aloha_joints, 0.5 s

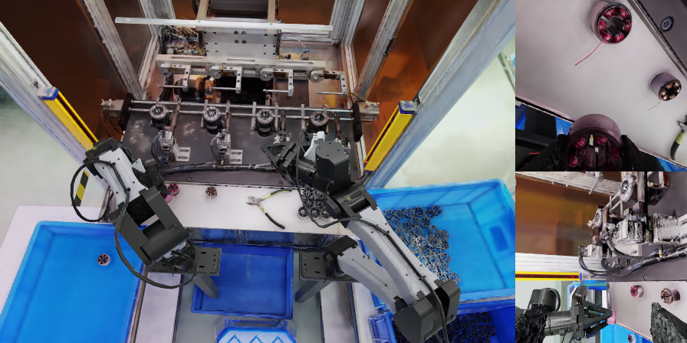R joints 32 43 38 -14 -20 71, 223 -17 380, 57 76 -31, -2 -37 -93, 68. L joints 41 75 55 -79 19 0, 157 290 234, 9 -34 -94, 65 -69 31, 35. Camera -196 6 1076, 47 1 -88, 4 -100 1
[0.716, 1.301, 0.955, -1.379, 0.324, 0.005, 0.37, 0.559, 0.759, 0.669, -0.251, -0.357, 1.232, 0.72]

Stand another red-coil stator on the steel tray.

[0.432, 1.176, 0.962, -1.440, 0.558, -0.578, 0.25, 0.621, 0.664, 0.442, 0.223, -0.370, 1.520, 0.72]
